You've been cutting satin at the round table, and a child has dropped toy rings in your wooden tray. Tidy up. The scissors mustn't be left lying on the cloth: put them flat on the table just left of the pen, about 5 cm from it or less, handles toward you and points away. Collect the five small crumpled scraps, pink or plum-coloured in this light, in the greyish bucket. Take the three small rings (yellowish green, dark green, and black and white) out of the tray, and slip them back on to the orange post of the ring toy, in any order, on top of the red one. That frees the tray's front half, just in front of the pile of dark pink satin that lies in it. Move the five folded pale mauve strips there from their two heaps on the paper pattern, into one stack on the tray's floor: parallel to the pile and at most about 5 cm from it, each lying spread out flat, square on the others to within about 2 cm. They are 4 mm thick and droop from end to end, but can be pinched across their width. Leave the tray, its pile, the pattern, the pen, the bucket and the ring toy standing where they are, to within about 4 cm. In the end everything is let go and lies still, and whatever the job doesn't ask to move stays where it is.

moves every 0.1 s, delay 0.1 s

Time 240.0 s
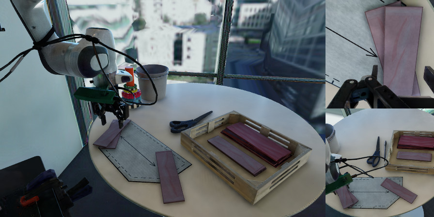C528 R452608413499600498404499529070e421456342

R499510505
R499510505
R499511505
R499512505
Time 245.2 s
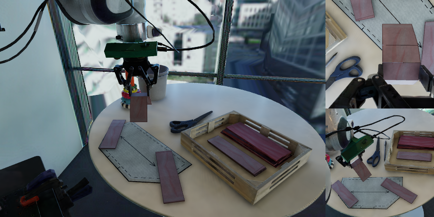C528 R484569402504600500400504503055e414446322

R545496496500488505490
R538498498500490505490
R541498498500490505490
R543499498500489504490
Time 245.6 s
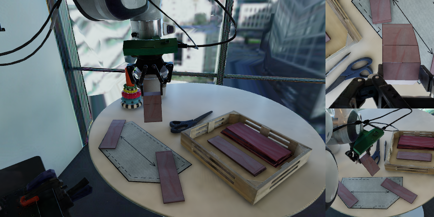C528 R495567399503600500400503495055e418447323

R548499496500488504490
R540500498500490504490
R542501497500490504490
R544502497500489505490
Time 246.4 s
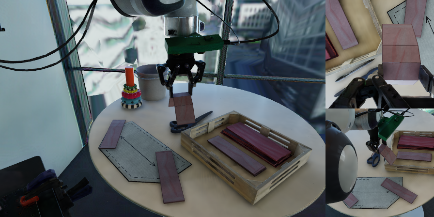C528 R518565392503600499402503479055e428452326

R549506496501488504490
R541506497501490504490
R543508497501489505490
R545511497501489505490
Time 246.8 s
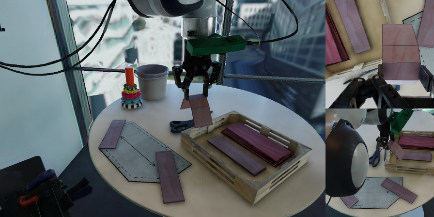C528 R529566389503600499404503471055e434455327

R550512496501488504490
R543511498502490504490
R543516497502489504490
R544519496502489504490
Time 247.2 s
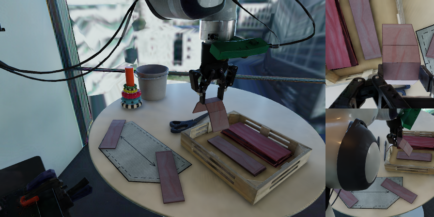C528 R540568386503600498407502463055e442460329

R547522495502488504490
R540520498502490504490
R537527498502490504490
R535534499502489504490
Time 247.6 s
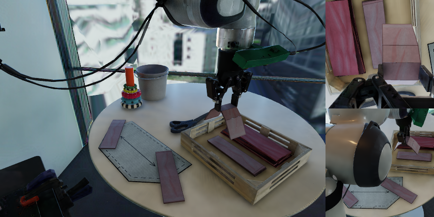C528 R550572383503600498411502455055e449467330

R536540499502489504490
R529534500502491504490
R524539502502492503490
R519543504502493503490
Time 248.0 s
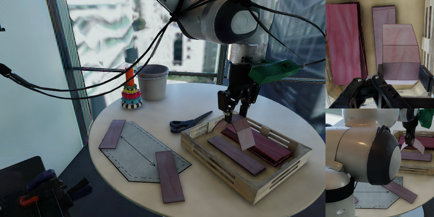C528 R557582381502600498414500449055e455474331

R516544505502493502490
R514549505503494502490
R514550505503495501490
R513544505503496500490
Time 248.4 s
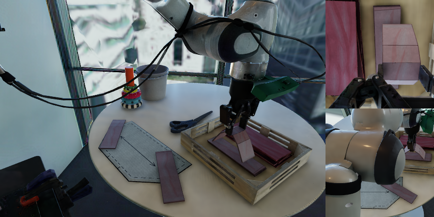C528 R558593381500600497416498446055e459480333

R512539505503497500490
R512533505503497500490
R511529505503497500490
R511525505503497500490
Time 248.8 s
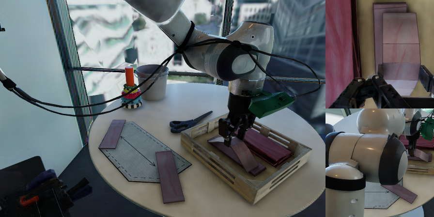C528 R558603381500600497416498446055e462485334

R511519504503497500490
R511517504503497500490
R510516504503497500490
R510517504503497500490
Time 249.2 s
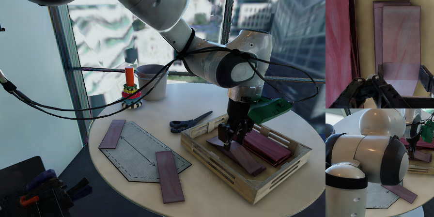C528 R558606381500600497416498446055e463487334

R510518504503497500490
R510519504503497500490
R510518504503497500490
R510515504503497500490
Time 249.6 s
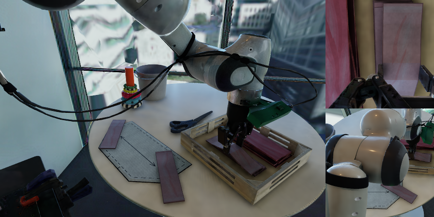C528 R558609382500600497416499446055e463489335

R510512504503497500490
R509509504503497500490
R509508504503497500490
R508507503502498500490
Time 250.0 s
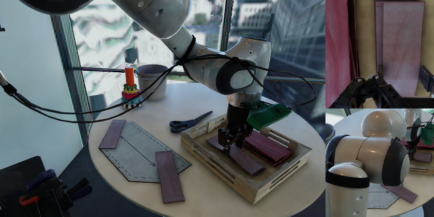C528 R559610382500600498416499445055e464490335

R506506502
R504504502
R501501502
hold
